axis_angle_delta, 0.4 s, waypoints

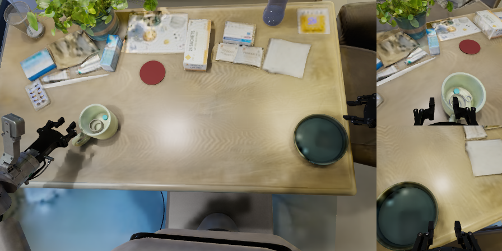R 375 -374 85, 24 62 -74, 93 -36 0, 36. L 341 428 128, 79 -31 -53, -36 -93 1, 32. Camera 144 -2 865, 24 10 -96, 0 -99 -10

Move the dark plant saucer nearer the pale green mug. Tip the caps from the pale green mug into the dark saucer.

right position: -0.3 2.5 -2.9; rotation: -0.64 0.09 0.76 0.1; gripper: 3.5
left position: 2.8 -1.2 -2.6; rotation: 0.83 -0.43 0.35 0.7; gripper: 3.1
